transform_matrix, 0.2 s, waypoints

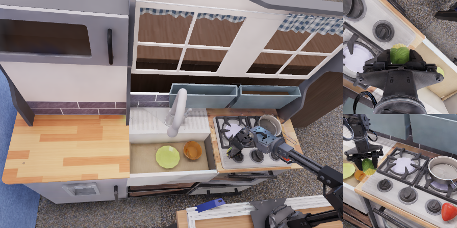R 246 117 73, 1 -1 -100, -65 76 -1, 34. Camera -11 497 814, 47 -19 -86, -8 -98 18
matrix: -0.757 -0.653 0.012 0.246 -0.653 0.757 -0.005 0.117 -0.005 -0.012 -1.000 0.073; gripper: 0.034

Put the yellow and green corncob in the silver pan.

matrix: -0.756 -0.654 0.011 0.246 -0.654 0.756 -0.007 0.118 -0.003 -0.013 -1.000 0.076; gripper: 0.000
